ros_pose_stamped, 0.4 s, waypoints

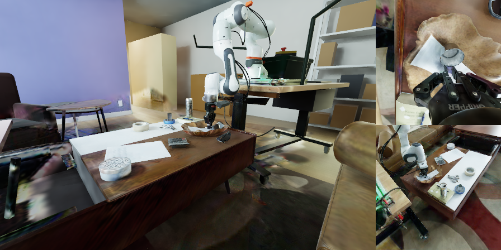R 443 54 33, 0 0 -100, 91 42 0, 18. Camera 1119 895 330, -50 -83 -26, -86 51 0
pose: {position: {x: 0.4426, y: 0.0539, z: 0.0328}, orientation: {x: -0.537, y: -0.844, z: 0.000, w: 0.000}}
gripper: {position: 0.0180}

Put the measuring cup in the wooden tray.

pose: {position: {x: 0.4421, y: 0.0543, z: 0.0328}, orientation: {x: -0.537, y: -0.844, z: 0.001, w: 0.002}}
gripper: {position: 0.0339}
